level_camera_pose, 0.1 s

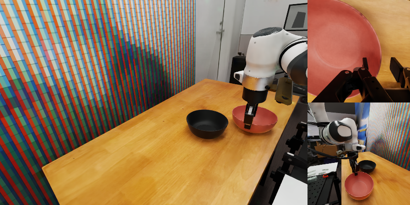R 347 393 550, 6 99 9, -57 11 -82, 42. Camera 454, -3 44 90, 100 8 0
R587598388506599509443511418042

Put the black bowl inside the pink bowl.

R585589386507599510444512418042
